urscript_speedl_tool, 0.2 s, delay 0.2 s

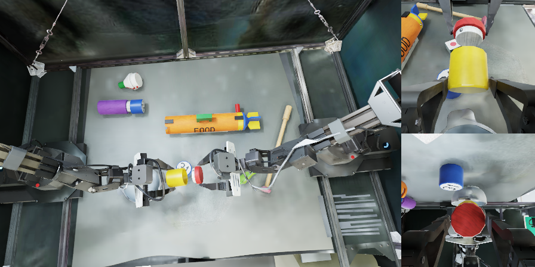R -6 721 112, -86 50 -7, 8 0 -100, 52. L -100 743 104, 86 50 9, 11 -1 -99, 52. Camera 835, -1 95 32, 100 1 0

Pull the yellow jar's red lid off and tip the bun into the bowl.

speedl(in_tool([0.001, 0.000, -0.002, 0.00, 0.00, 0.00]), a=5) # right
rq_move(107) # right
speedl(in_tool([0.001, -0.004, 0.000, 0.01, 0.00, -0.02]), a=5) # left
rq_move(106) # left
